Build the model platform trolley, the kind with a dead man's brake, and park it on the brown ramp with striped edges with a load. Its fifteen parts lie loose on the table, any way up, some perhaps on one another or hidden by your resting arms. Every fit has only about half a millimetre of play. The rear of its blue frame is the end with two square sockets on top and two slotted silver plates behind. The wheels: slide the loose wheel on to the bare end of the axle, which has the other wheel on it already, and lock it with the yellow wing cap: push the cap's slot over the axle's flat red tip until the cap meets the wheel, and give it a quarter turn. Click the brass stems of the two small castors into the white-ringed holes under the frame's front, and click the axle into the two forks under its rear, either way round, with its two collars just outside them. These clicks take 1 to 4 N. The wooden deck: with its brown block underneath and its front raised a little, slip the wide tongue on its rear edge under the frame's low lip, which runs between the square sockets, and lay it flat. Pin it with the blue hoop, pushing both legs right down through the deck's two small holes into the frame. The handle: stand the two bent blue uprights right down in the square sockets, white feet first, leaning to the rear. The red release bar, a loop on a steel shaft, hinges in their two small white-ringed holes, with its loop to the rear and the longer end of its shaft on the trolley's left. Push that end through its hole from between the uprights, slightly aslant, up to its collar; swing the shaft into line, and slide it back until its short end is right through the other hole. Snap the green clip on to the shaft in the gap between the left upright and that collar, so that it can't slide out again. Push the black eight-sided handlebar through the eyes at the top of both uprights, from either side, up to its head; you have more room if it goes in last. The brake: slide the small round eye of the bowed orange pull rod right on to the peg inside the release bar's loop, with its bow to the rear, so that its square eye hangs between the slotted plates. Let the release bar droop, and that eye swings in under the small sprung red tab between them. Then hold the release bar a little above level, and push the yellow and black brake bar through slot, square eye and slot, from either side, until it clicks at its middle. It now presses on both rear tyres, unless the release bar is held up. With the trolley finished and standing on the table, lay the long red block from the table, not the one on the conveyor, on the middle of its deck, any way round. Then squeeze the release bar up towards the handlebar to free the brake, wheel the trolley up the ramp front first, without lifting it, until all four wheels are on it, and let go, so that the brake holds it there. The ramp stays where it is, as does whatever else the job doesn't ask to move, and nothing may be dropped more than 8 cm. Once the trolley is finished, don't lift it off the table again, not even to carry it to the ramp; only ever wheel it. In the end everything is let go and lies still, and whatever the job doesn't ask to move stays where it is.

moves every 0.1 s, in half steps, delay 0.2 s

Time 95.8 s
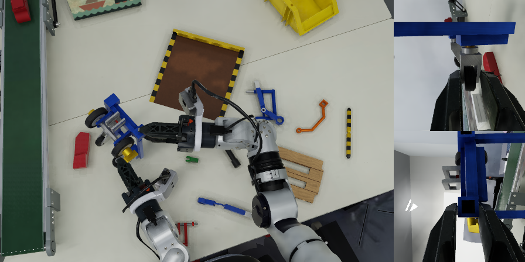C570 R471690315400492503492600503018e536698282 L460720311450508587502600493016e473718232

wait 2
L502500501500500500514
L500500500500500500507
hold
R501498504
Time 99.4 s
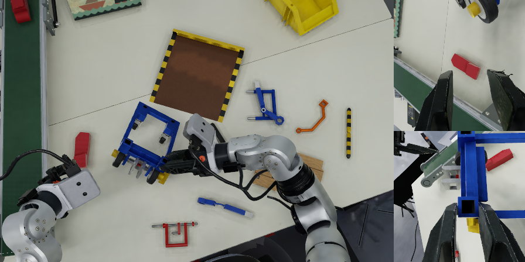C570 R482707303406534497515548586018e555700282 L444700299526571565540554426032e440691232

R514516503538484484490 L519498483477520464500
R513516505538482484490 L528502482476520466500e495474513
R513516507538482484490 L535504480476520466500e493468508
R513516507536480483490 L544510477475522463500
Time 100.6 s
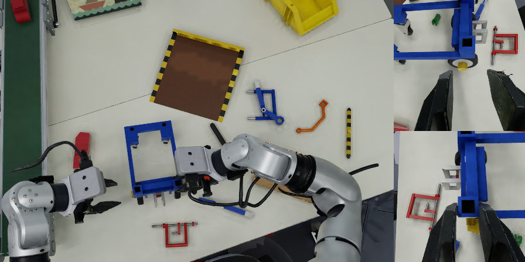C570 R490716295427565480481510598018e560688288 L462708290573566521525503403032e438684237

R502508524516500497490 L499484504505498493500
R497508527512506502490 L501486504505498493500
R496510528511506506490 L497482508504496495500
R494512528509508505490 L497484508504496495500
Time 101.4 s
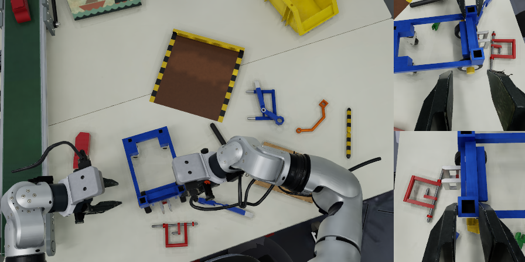C570 R491721294434571476472506596018e560686289 L463707290575563522526503404032e438681236

R494496528511508506490 L503506499
R496496528509510503490
R496496528509510503490
R496494522507508505490
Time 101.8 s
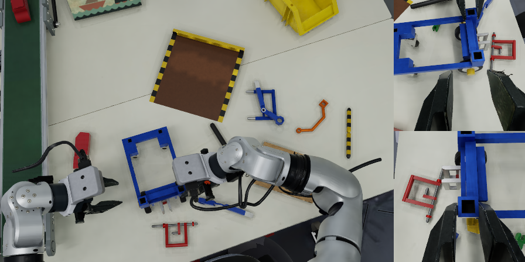C570 R491722294434571476472505596018e560687288 L463707290575562522526502403032e437679236

R498496512505504504490
R498496506
R499496504
R499498502
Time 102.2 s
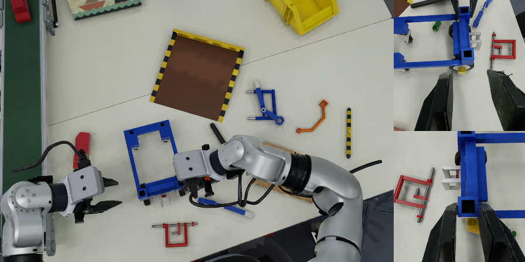C570 R491722297432571481475502597018e560687288 L463707290575563522526502403032e437679236

hold
hold
hold
hold
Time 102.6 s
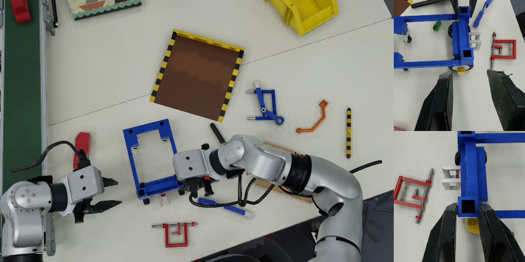C570 R491721297431570481475501597018e560687288 L463707290575563522526503404032e437679236

R499506502
R499510504502500501490
R499512502
R499514497
R499514497
R501514498
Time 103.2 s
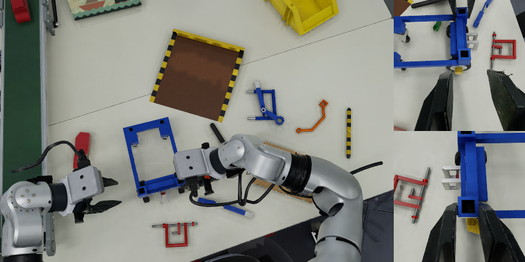C570 R491722298431570483475500597018e560687288 L463707290575563522526503404032e437679236

R501514496
R499510496
R499508496
R499506496
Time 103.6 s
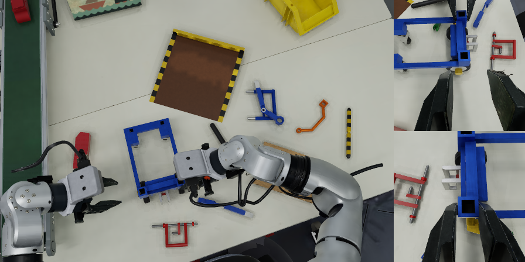C570 R491724298431570483475500597018e560688288 L463707290575563522526503404032e437679236

R499506496
R499504496
R499504496
R501504498
hold
R501500498500500500517
R500500500500500500517
R503502499498500499513
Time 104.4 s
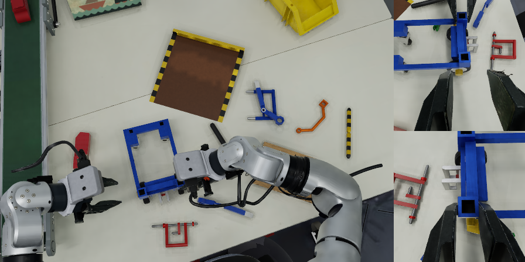C570 R490724298431570483475499597020e560688287 L463707290575563522526503404032e437679236

R504504501
R504504501
hold
hold
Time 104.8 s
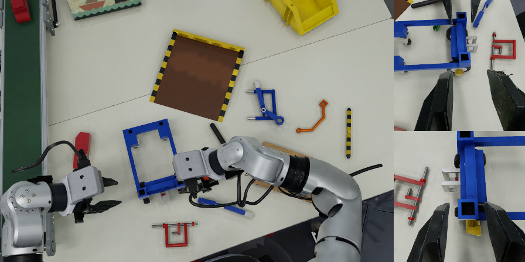C570 R490724299430570483475499597033e560688288 L463707290575563522526503404032e437679236

hold
R514488503
R526476505
R532466505
R529462502
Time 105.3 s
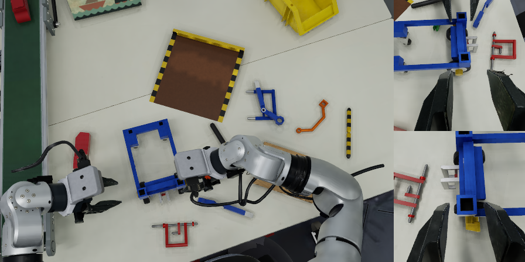C570 R493723300431570484476499597033e562687287 L463707290575563522526503404032e437679236

R546480508499508497500
R562496516499516496500
R564506516499518496500
R564506518499518496500
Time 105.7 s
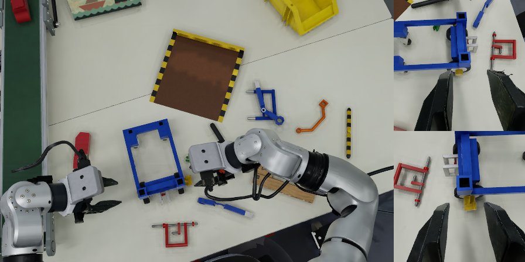C570 R501719301432572486480500598033e568684286 L463707290575563522526503404032e437679236

R567506522500520494500
R565506521500520494500
R563504520501520496500
R567506522501520496500
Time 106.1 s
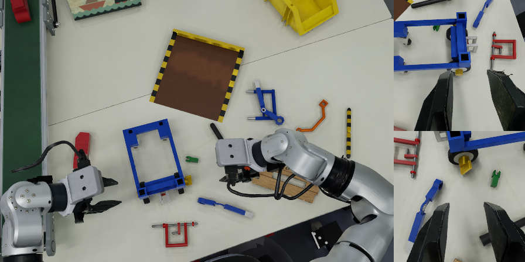C570 R514722305435576494493502600033e577681281 L463707290575563522526503404032e437679236

R562504522502520494500
R563506525502520494500
R569506527502522494500
R569508527502522494500
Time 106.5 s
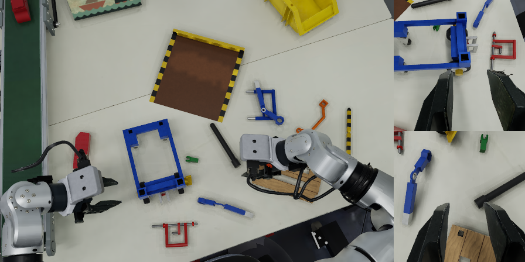C570 R526724308438578502505502600033e583679275 L463707290575563522526503404032e437679236

R569506527502522494500
R569506527502522494500
R565506525502522494500
R542502519501514496500
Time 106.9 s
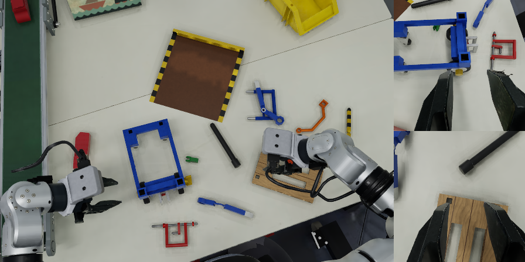C570 R539726312443581510519501598033e586676271 L463707290575563522526503404032e437679236

R534500517501512496500
R537502515501512496500
R540504514501512496500
R534502512501510496500
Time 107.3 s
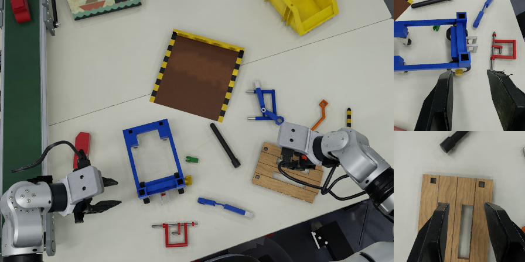C570 R546727315446583515526500596033e588674270 L463707290575563522526503404032e437679236

R526500509501508496500
R525502507501506496500
R523502506501506498500
R523502508501506498500
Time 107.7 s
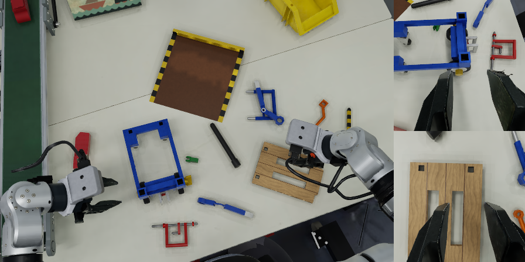C570 R550727316448583518530499595033e588674269 L463707290575563522526503404032e437679236

R523500508501508498500
R521500505501506498500
R516500503
R509498503
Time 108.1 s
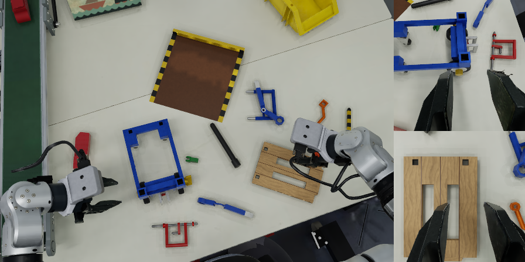C570 R553728317449584519533499594033e588673268 L463707290575563522526503404032e437679236

R508498503
R506498502
R506498502
R504500501
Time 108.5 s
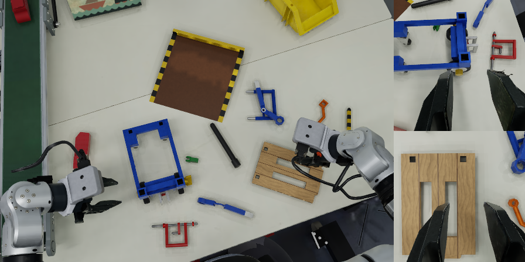C570 R553728317449584520534498594033e589673268 L463707290575563522526503404032e437679236

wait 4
R492524504498500499500
R482548508
R482556508
R492548506498500495500
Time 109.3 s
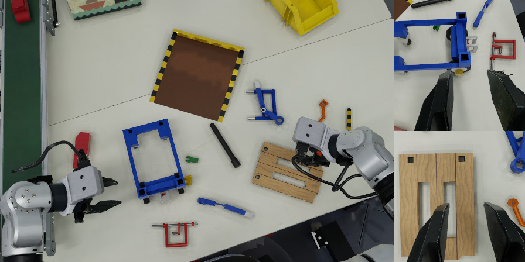C570 R551731318447583519534500594033e588675269 L463707290575563522526503404032e437679236

R494536504
R490530505
R493520502
R497510503
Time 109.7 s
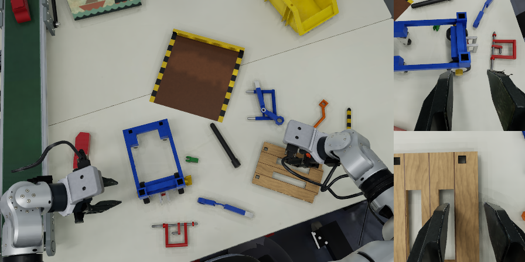C570 R550737319448584518534501594033e586681271 L463707290575563522526503404032e437679236

R497502501501498498466
R496502501501498498466
R496502499501498498476
R496500499501498498476
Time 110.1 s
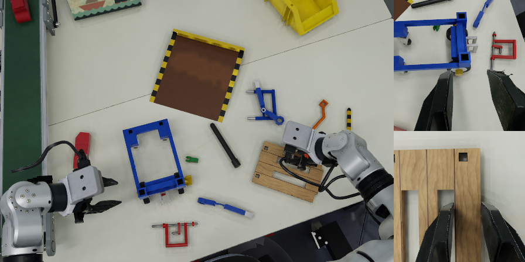C570 R550739319449584518535500594025e585682271 L463707290575563522526503404032e437679236

R496502499500498500476
R498484499
R498466499
R498452499
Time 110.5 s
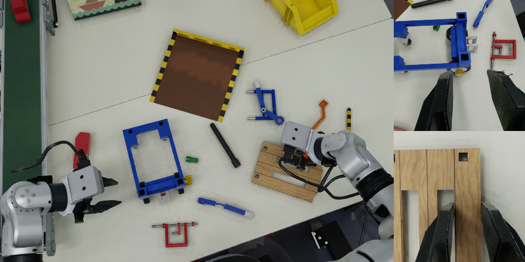C570 R550739319450584518534500594025e585681271 L463707290575563522526503404032e437679236

R495444502
R496464501
R496480501
R496492501
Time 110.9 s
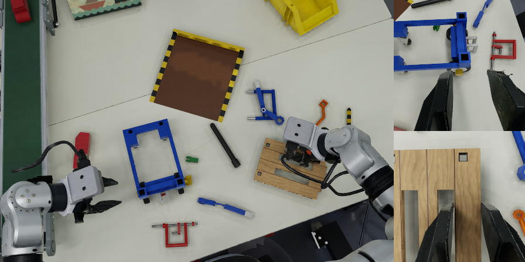C570 R550732319450585518534499594025e586678271 L463707290575563522526503404032e437679236

R499494502
R499494502
R499494502
R499494502
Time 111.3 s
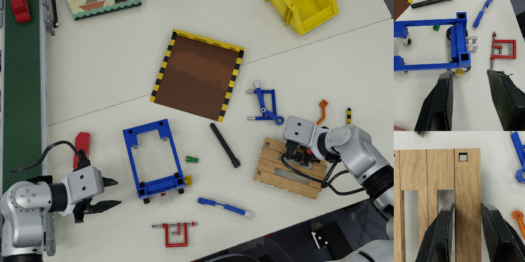C570 R550731319450585518534500594025e586677271 L463707290575563522526503404032e437679236

hold
hold
hold
hold
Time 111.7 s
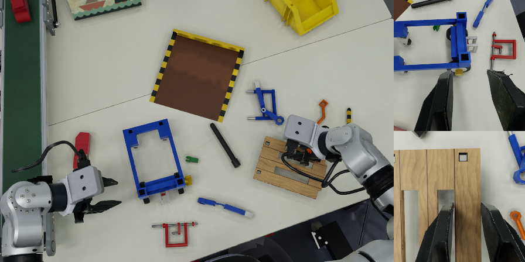C570 R549730319450584519534500594025e586677271 L463707290575563522526503404032e437680236

R479484516508512507490 L511518504503498491500
R457468531517522517490 L525538507506498483500
R462472525515520516490 L523530508506498483500
R457470525515522518490 L511508506505500491500
R453466530516528521490 L502496505
R439460534517532525490
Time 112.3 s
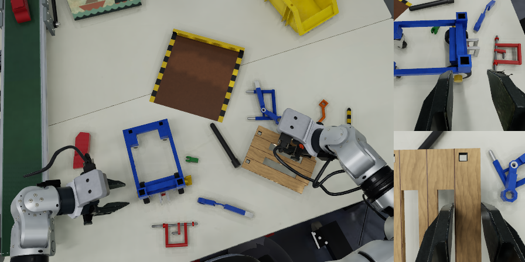C570 R543726324446578532545495589025e585679272 L466712291579557524527503404032e438683236

R439458534517534525490
R438462531515536524490 Le496486499
R439464529513538524490 Le496486499
R436466526508540524490 L501504496
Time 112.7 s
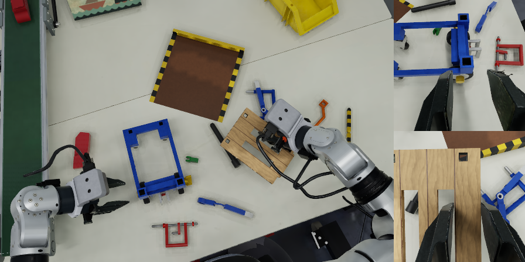C570 R532719330443565551563495577025e581686273 L466711292579556524527503404032e438682236

R437470522505540523490 L501506498
R433476516497540520490
R431480514494540517490
R427486508487538512490
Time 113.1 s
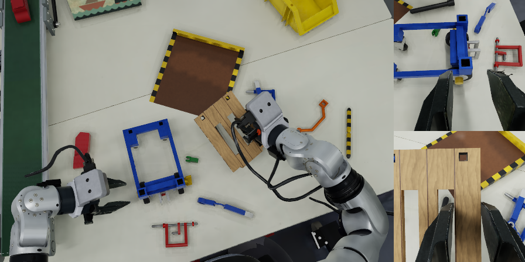C570 R519714335449554567581503559025e569695277 L466712291580556524527503404032e438681236

R428490506482538508490
R446496502485526505490
R446502496482520498490
R434504494479520495490 Le498488499
